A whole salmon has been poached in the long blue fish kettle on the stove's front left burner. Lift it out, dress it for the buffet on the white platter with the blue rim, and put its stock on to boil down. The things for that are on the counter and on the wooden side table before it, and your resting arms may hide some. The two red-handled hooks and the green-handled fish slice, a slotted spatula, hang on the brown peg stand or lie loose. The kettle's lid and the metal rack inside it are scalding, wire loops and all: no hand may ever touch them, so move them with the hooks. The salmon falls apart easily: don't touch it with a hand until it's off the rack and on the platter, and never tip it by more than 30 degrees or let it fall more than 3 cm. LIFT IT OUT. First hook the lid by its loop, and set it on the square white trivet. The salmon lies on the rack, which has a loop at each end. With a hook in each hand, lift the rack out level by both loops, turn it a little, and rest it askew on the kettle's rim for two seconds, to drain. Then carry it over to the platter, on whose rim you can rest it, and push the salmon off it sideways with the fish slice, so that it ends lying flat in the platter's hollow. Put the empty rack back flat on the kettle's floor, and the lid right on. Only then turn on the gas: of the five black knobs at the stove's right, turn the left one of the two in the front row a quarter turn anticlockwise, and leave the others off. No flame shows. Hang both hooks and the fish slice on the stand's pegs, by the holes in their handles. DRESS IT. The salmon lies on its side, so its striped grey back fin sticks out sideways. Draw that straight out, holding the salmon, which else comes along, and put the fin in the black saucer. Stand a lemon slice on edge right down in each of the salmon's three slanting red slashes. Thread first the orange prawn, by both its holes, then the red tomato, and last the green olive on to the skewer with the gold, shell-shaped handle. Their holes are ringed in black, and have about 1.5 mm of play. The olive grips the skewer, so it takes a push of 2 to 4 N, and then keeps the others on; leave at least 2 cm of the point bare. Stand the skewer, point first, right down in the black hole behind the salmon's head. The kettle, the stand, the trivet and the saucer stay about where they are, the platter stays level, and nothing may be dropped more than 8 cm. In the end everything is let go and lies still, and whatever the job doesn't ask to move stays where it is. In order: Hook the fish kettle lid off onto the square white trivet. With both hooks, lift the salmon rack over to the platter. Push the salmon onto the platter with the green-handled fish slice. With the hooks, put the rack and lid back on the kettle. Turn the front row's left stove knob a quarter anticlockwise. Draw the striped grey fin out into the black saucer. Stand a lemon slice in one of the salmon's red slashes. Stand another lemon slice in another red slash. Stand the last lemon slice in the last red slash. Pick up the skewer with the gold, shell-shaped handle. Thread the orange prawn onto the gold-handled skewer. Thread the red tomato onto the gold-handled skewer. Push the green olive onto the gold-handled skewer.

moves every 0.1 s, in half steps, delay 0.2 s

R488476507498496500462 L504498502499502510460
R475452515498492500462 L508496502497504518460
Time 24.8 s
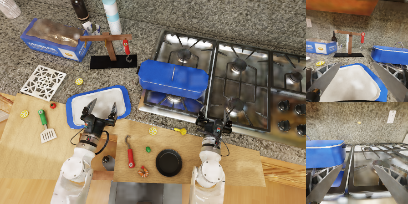C566 R565698328527522594596502472087e535702184 L444691334524511597597491477086e409700188

R467430522502488498475 L510488501497506522466
R465432522500488498494 L512488503495506524485
R465430522498488500500 L512486503495506524494
R477454513500492500500 L508488502499504514500
R479454513502492500500 L508490502499504514500
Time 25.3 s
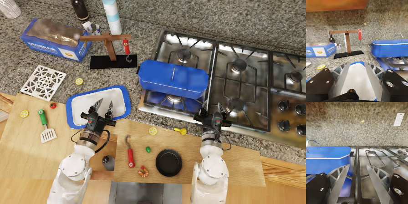C566 R560688331521524595598500478049e538704191 L446691334525518595596505474039e405699192

R471448518498490500500 L510494501495506520500
R465428522500488498500 L512486503497508524500
R479454513500492498500e550490537 L510488501499506514500
R481458513500494498500e596472533 L510490499499506514500
R471448518498490500500 L512494499497506520500
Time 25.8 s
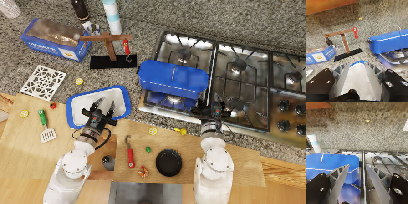C566 R552674336512526596599500488049e545703206 L448689335525526593592522469038e398698200

R467436520498488498500 L512490501497508524500
R483462513498494498500e572456538 L510492499499506514500
R477466517498492498500 L510490499499504514500
R463460524496488498500 L512494497497506522500
R459446528498486498500e549442566 L514488497497510524500e458472548
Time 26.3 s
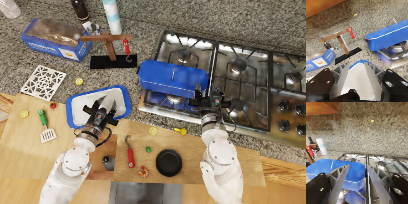C566 R546662339505527596600500495049e567693217 L450688335525533591586535464038e393696207

R477468517498492498500e544452534 L510492497499506514500e469478530
R473474521498490498500 L508492498501506514500
R453474528496484498500 L512496493497510520500
R446466535496482498500 L514492493497510524500
R471480522498490498500e528452529 L510492497499506514500
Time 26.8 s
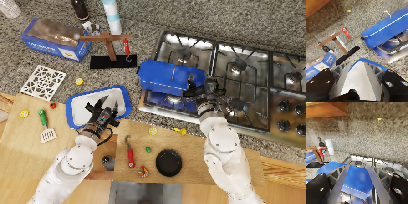C566 R536653345494530595600499507049e576682229 L452687334525539589577548457038e385690216

R471488524496488498500e525454525 L506494496501506518500
R450490533494482498500 L512496491499510522500
R442484539494480498500 L512492491499512524500
R442492539494480498500e504452542 L512492491499512524500
R444500541494480498500e508448534 L514492491499512524500e481404553
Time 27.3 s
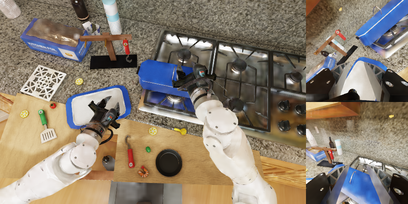C566 R524648352480534592598498521049e578672240 L454686332524545586564559451038e371670230

R444506541494480498500 L514492491499512524500
R446512541494480498500 L511492489501512524500
R444520539494480498500 L511494489499512524500
R448524541494482498500e497454528 L509496489499512524500e508410538
R448528539494482500500e499450526 L509492489501512526500
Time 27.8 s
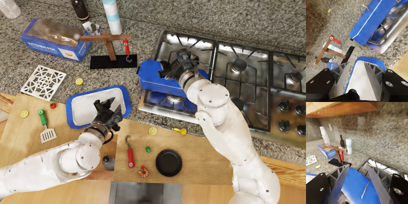C566 R508648362463538585592498540049e576662250 L458685330523551583545570444038e368648241

R454532538494482498500 L511494487499512524500
R452538537494482496500 L511496487499514524500
R475522523498490498500 L504498492501508514500
R477526523498492500500e495474514 L506498492501508514500
R463536528496486500500e485470523 L509500486499510520500e525432517
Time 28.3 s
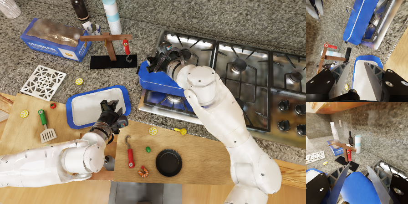C566 R494656371450542576583500555049e573654257 L460684327521556580524576440038e371628249

R458548530494484498500 L511496485499512524500e531422516
R479530521496492498500 L506494494501508514500
R479530521496492498500 L506498492499508514500
R465538528498488498500 L509500486497512518500
R458552530496486498500 L509498484499514522500
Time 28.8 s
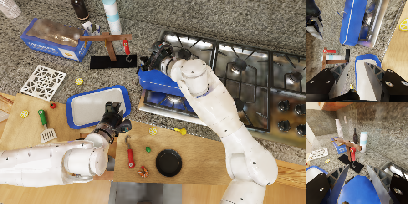C566 R486664377442545568577501564049e568649262 L463684324519560578508578438038e376615252

R483532521496492498500 L504498492501508514500e528448501
R485528523498494498500 L507500486499512518500e536440500
R469534528498490498500 L511498479497518528500
R477530515496492498500 L515498473498520532500
R505510510 L515498473498520532500
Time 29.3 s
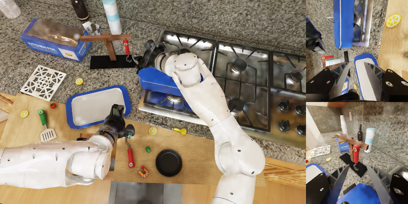C566 R476672382436547561569502572049e560647268 L465684320517565574487576437038e385601252

R508500506 L515500471496522532500e581412478
L515500473496522532500e590408465
L509498476496520534500
L511500473496520532500
L515500471494520530500
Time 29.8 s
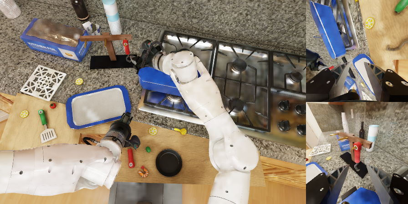C566 R475675384435548559568503573049e556646270 L469685312510572568453564439038e402582248

L514502469492522530500e580450452
L515502471491522528500e578456450
L507504472492520530500
L510506467490522531500
L512508465487522529500
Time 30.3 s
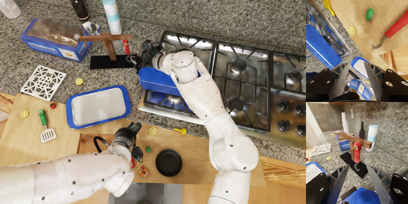C566 R475675384435548559568503573049e556646270 L472687303501579561427542447038e421571239

L510510465487520527500
L508512464485520527500
L506516462483522527500
L506516462483522527500
L504518460481520527500
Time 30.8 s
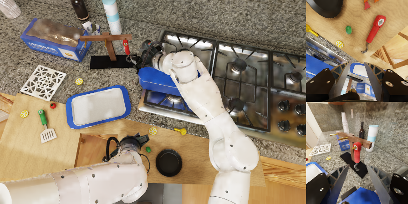C566 R475675384435548559568503573049e556646270 L473691293490586550410514459038e432568234

L506520460481520527500e533510516
L505512478489512515500e517508517
L505512478489510511500
L501514474487512517500
L503514474489512517500
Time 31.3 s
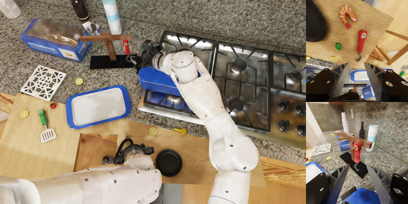C566 R475675384435548559568503573049e555646270 L474695284479589540404490473038e440570236

L505508486494508508500
L504510492496504504500
L500514494
L500516494496502504500
L500516494496504504500
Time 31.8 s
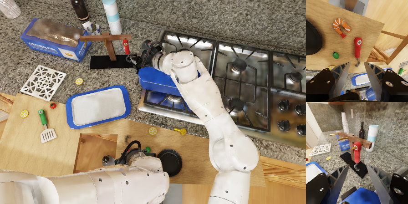C566 R475675384435548559568503573049e555646270 L474698279473590536404479480038e445571237

L500514496e503510522
L500514496498502502500e501512524
L500512494
L502504498
hold
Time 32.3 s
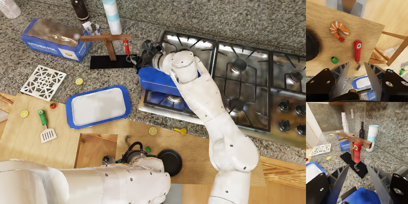C566 R475675384435548559568503573049e555646270 L474701278472590534404477483038e446573241

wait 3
R496502502 L500502500500500502494
R492506506 L500502500500500502494
R492506506
R494506508
R492506508
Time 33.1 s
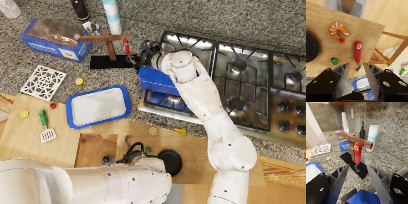C566 R474675384435548559568503573049e554646270 L474702278471589534404476483033e447574241

R492506506 Le491504511
R494506508 Le489504513
R493506510
R494506508
R494506508 L498504502
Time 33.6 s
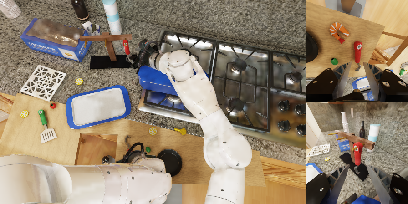C566 R472677386435548559568503573049e551646272 L474702278471589534405476483033e447574243

R492506508 L496508504
R492506506 L494510504
R494504508 L492512504
R493504510 L492514504498500500500e491510520
R492502508 L492514502e489510521
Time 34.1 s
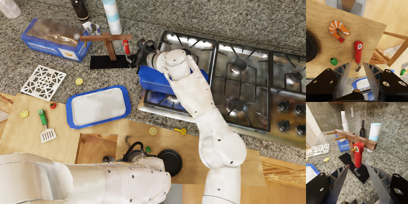C566 R469679388435548559568503573049e547646273 L474703279471589534404476483033e447575243

R494502508 L492512502
R493500510 L492512504
R492500508 L492512502
R495502510 L492514500
R495502510 L494516500
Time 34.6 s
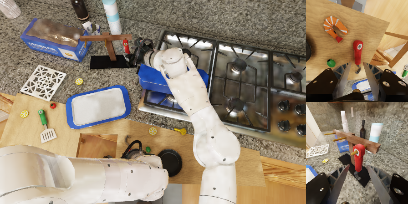C566 R467679390435548559568503573049e543645274 L473706280472590534404476483033e446576247

R494500508 L494514500500500500500e493510518
R500500506 L494514500e491510520
L494514496
L494512498
L496510498
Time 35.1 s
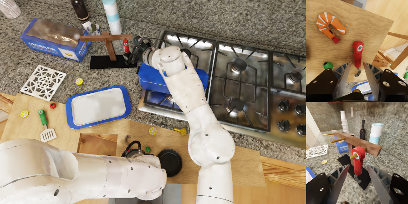C566 R465679392435548559568503573049e539644275 L472709280472590534404477483033e446578249

L496508498
L496508498
L496506498
L496506498e491508514
L496508498e491510516
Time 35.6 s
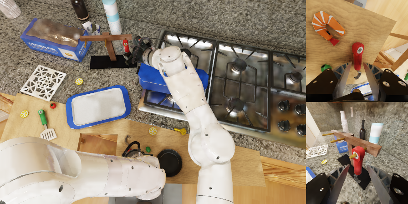C566 R466679392435548559568503573049e539644275 L471711280472590534404477483033e447579251

L498508496
L498506498
L498506498
L496506498
R500500500502500500460 L496504498500500500476
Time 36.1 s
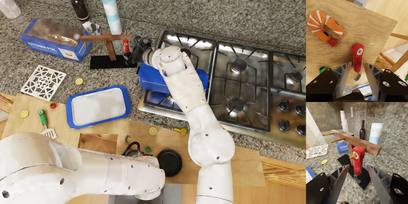C566 R466679392435548559568503573049e539644275 L471712280472590534404476483033e446580252

R500500500500500500460 L500500500500500500477
R500500500500500500474 L500500500500500500488
R500500500500500500490 L500500500500500500490
R500500500500500500490 L500500500500500500490
R500500500500500500490 L500500500500500500490
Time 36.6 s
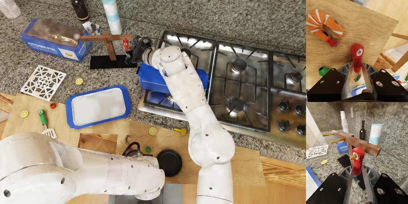C566 R466679392435547559568502573020e539644275 L471712280472590534404477483020e446580252

R500498492 L500484500
R501496484 L500466500
R500496468 L504446508500496494490
R500496456 L507434512497490490490
R496498462 L505448514498492492490
R498472466500500500490 L513454525497486484490
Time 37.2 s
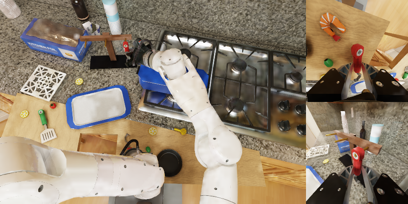C566 R466678388435548559568502573020e545646273 L471704281473591532404479481020e440577250

R502442464502504502490 L518448535495478476490
R509408474504506504490 L520440545495472472490e422506506
R509396482504506502490 L518442543495472472490e426512508
R543400488504508502490 L522448541493474472490
R569418484504508502490 L524448541493474472490
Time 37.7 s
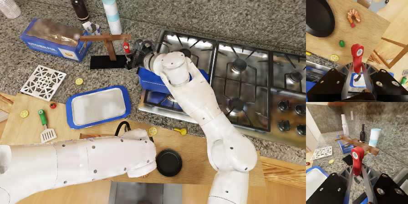C566 R469667380438548562571502570020e556647269 L475690289486596525407495465020e424575248

R579452488502506500490 L520456539495476476490
R563466485502502502490 L518464533495480480490
R563476487502504502490 L515468527493482480490
R536484492 L509482518497490488490
R536488490 L509482520497488490490
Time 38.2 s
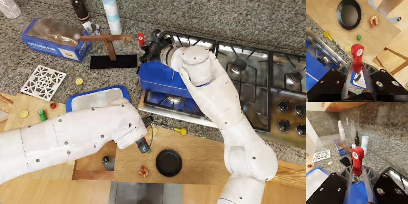C566 R486652377441546567576501566020e567643265 L481679297503598518416512446020e414578249

R551486485500500502490e541480472 L515478523495484486490
R573482488502506500490e548478465 L520468533495482480490e479518513
R538486490 L511482519497490488490e483514511
R533490488 L513484517497488488490
R551488483500502502490 L519478521495484484490
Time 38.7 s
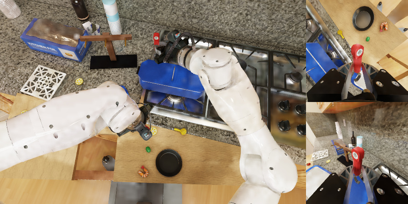C566 R500650375443545569577501563020e576640258 L484673303513598516425520437020e410580251

R573484486 L524470531495482482490
R535490488 L513482521497490488490
R537494488502502500490 L513484521497488488490
R553492481e532484462 L521480525495484484490
R571492480502504502490e536482456 L526474531495482482490
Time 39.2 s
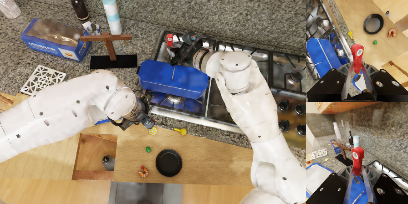C566 R512648372444545570579501562020e581639253 L488668308522596515435526429020e408582252

R537492488 L513484519497490488490
R533496486 L513486519497490488490
R549496479502502500490 L521482525495484484490
R575496480502506500490 L524478533495480482490
R535498486 L513486519497488488490
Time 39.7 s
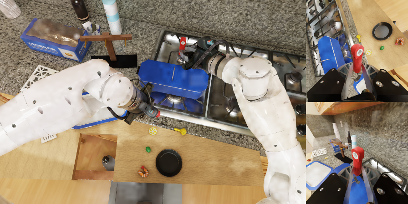C566 R526647367446544571580501560020e588637244 L493663314533593515449531420020e407585254

R537502488 L513488519497490488490e489518513
R553506479502502500490 L521484525495486484490e491520516
R573508478502506500490 L524482531495482482490
R535504486 L513488519497488488490
R535508484500502500490 L513490517497490488490
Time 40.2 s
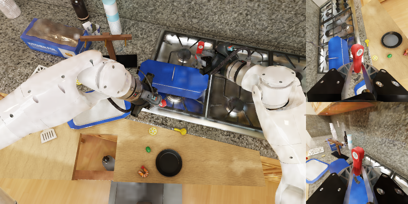C566 R539648363448544573581500558020e593636236 L498659319542589516462533414020e406588257

R551514477500504502490 L519488523495486484490
R569518474 L522484531495482482490
R533510484 L513490519497488488490
R539512486500504500490 L513492519497488488490
R551516477 L519490523495484484490
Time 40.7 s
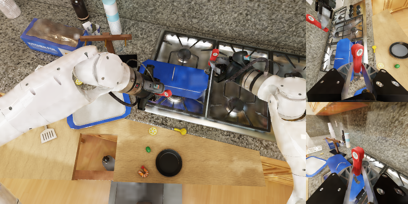C566 R553651357450543575583500556020e597636226 L503655326552583520479535409020e405591259

R565522473502504500490 L522488529493482482490
R537514484 L511492517495490490490
R535514484500504500490 L515492525495486486490
R543514480 L528486539495478476490e491534520
R535512486 L530488546493474472490e489542525
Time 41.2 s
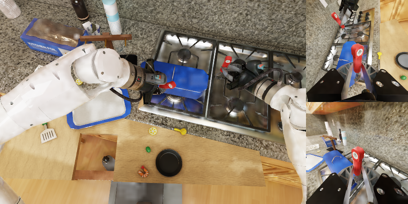C566 R564655353452543577585499553020e599636219 L508652331559577524494533406020e404594262

R514504497 L532488542490474470490
L530490542493474472490
L528494545493474472490
L528498543491474472490
L528498545491474472490
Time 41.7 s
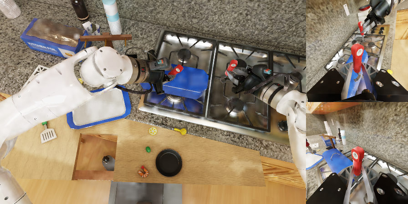C566 R569657350453543577585500552020e599635216 L516648343570562535524526406020e403603267

L530496544493476472490
L530498542493476474490
L517502525495486484490e507534516
L517502521497488486490e507534516
L515500527495484484490
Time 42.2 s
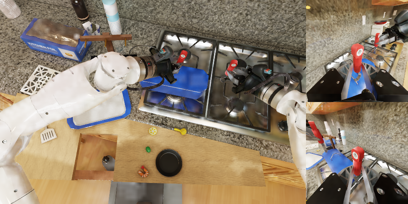C566 R569657350453542577585500552020e599635217 L523647354574548547549511413020e405611272

L519502523495486484490
L513500515497492490490
L504510508498496494490
L500512508
L498518504498498496490
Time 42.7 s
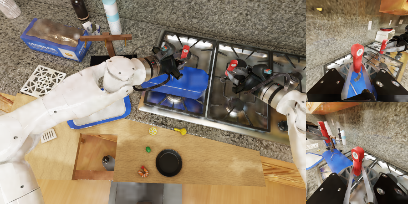C566 R569657350453542577585500552020e599635217 L526647359573542554558503418020e407616275

L498516506
L498520504498496498490
L498518506
L502514500
L502508500
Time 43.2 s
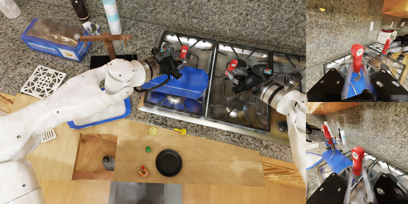C566 R569657350453542577585500552020e599635217 L525650361573540556560500420020e407619275

L502504500
L500504500
L502504498
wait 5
L502514500
L502528502
L494540502
